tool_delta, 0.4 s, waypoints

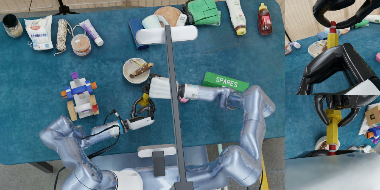R 28 1319 532, -48 79 38, -88 -41 -24, 13, tips -5 99 110, -22 108 141, -25 79 89, -39 79 74, -58 82 68. L 11 1368 494, 13 12 99, 97 20 -15, 24, tips 3 97 119, 24 117 143, 24 77 86, 39 75 74, 56 75 66. Camera 1474, 0 94 35, 100 0 0

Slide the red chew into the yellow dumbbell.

R509500505500500500487t500500500m500500500 L500500500500500500476t500500500i500499500m500500500
